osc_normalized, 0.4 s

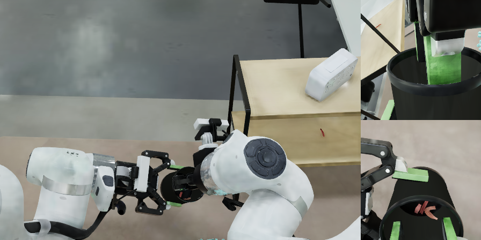R 443 -4 224, 46 35 -82, 35 -92 -20, 42. L 464 17 182, 13 -93 -35, -88 5 -47, 80. Camera -196 -6 1075, 70 3 -71, 4 -100 0

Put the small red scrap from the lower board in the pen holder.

[0.022, -0.304, 0.132, -0.024, -0.137, -0.124, 0.28, 0.000, 0.000, 0.000, 0.000, 0.000, 0.000, 0.09]
